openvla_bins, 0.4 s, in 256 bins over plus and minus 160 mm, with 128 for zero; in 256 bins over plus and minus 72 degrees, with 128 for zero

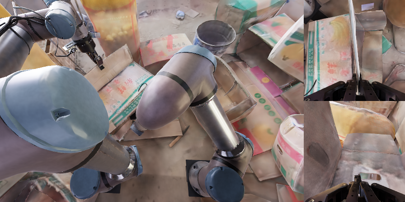R -252 96 763, -98 11 -16, -12 29 95, 0. L -276 -186 673, 18 55 82, -70 -52 50, 5. Camera 938, -2 -43 -90

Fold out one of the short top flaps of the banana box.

153 148 121 128 128 128 0 128 128 128 128 128 128 0
